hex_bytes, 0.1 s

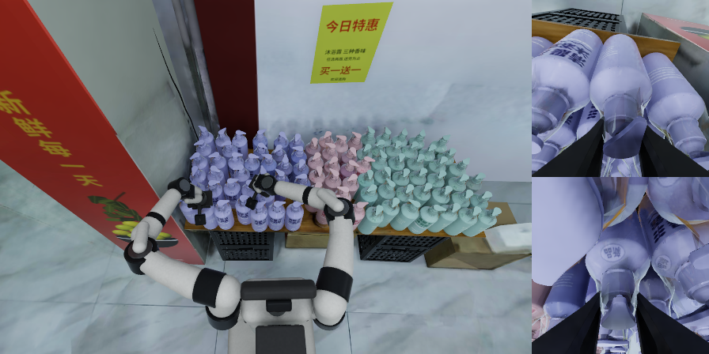R -4 1109 630, 18 94 28, -86 1 52, 33. L -276 1110 557, -3 98 20, -99 0 -11, 30. Camera 1308, 0 85 53, 100 0 0

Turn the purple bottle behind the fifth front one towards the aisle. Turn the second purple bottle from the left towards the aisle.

8007FE80073A7FA5EEC1C8098048007807FD5E4C79
